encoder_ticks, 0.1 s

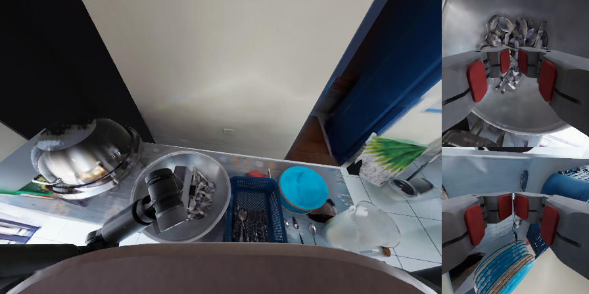R joints -98 89 -14 68 42 -95 -76, 149 -403 40, 46 51 -73, 3 81 59, 8. L joints -97 -113 162 -99 18 116 29, 367 144 228, 29 0 -96, -95 10 -29, 22. Torso joints 279. Base. Head 0 50. Camera 78 0 943, 63 0 -77, 0 -100 0
930,3066,1888,2817,2526,964,1186,8,944,766,3890,927,2254,3368,2381,22,279,0,0,2048,2048,2620

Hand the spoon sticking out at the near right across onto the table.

929,3061,1885,2804,2528,972,1182,8,944,766,3890,927,2254,3368,2381,31,279,0,0,2048,2048,2620
